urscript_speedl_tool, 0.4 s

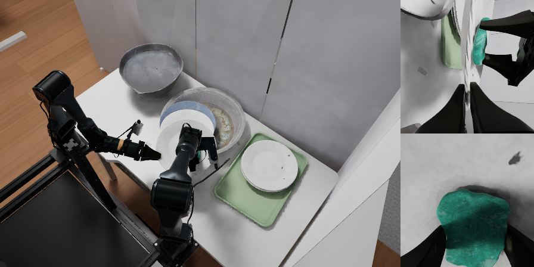R -42 1035 596, -6 96 28, 15 29 -95, 57. L -161 1035 588, 94 31 -10, 29 -94 -18, 5. Camera 1198, 0 83 55, 100 0 0

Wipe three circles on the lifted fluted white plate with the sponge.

speedl(in_tool([-0.001, -0.001, 0.000, 0.00, 0.00, 0.00]), a=5) # right
rq_move(153) # right
speedl(in_tool([0.000, 0.000, 0.000, 0.00, 0.00, 0.00]), a=5) # left
rq_move(255) # left
